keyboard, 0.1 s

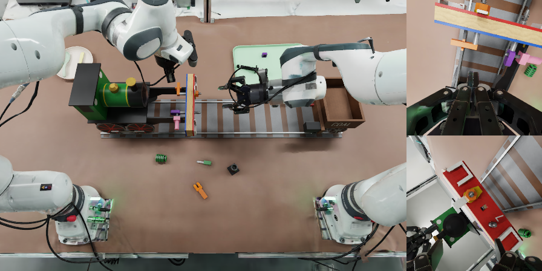R 62 811 458, -93 36 10, 24 78 -58, 71. L -130 766 515, -3 100 2, 22 3 -98, 0. Camera 1039, -1 94 35, 100 1 0

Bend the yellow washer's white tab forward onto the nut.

R> d4 r7 s6 i6 q3 l3 x1 L> d6 f11 s1 e1
